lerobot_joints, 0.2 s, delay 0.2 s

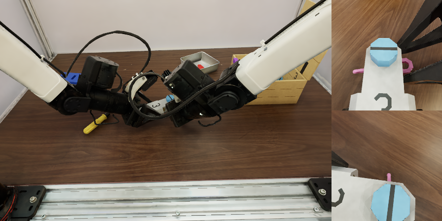R joints 68 109 58 2 28 24, 246 -10 47, 66 35 -67, 52 -85 7, 33. L joints -48 100 34 32 16 10, 247 58 52, 33 -78 -53, -92 -40 1, 55. Camera -215 10 454, 75 1 -66, -1 -100 -3
{"right_j1.pos": 68.1, "right_j2.pos": 109.2, "right_j3.pos": 58.3, "right_j4.pos": 1.7, "right_j5.pos": 28.0, "right_j6.pos": 24.2, "right_grip.pos": 37, "left_j1.pos": -48.1, "left_j2.pos": 99.9, "left_j3.pos": 34.4, "left_j4.pos": 32.1, "left_j5.pos": 16.0, "left_j6.pos": 10.0, "left_grip.pos": 63}

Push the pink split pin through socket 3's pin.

{"right_j1.pos": 68.7, "right_j2.pos": 108.0, "right_j3.pos": 58.4, "right_j4.pos": 0.0, "right_j5.pos": 28.3, "right_j6.pos": 25.3, "right_grip.pos": 38, "left_j1.pos": -48.0, "left_j2.pos": 99.9, "left_j3.pos": 34.4, "left_j4.pos": 32.2, "left_j5.pos": 16.2, "left_j6.pos": 9.8, "left_grip.pos": 16}
